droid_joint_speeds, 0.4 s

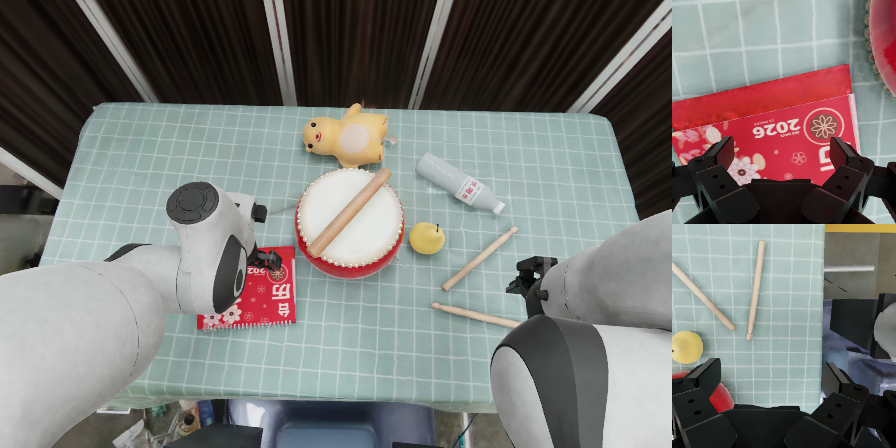R joints 0 -40 0 -154 -1 113 46, 328 -252 306, -3 -1 -100, -100 1 3, 85. L joints -33 10 24 -149 -14 158 -37, 433 193 66, 0 -2 -100, -7 -100 2, 84. Camera 248 -5 844, 35 3 -93, 9 -100 0

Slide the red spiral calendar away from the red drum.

[0.00, 0.00, 0.00, 0.00, 0.00, 0.00, 0.00, 0.00, 0.16, 0.39, 0.01, 0.50, -0.20, -0.17, -0.09, 0.00]
